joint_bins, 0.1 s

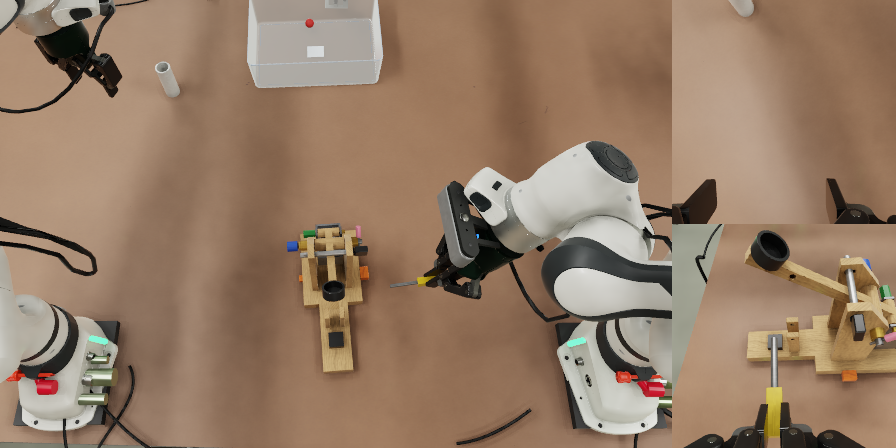R joints 64 -50 11 -173 42 145 -51, 69 -167 276, -11 52 -85, 99 10 -7, 12. L joints -68 -35 48 -134 28 109 -9, 426 443 332, 0 0 -100, -41 -91 0, 78. Camera -239 -15 1154, 42 1 -91, 0 -100 -1

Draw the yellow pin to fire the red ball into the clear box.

128 127 128 128 128 128 128 0 128 128 128 128 128 128 128 223
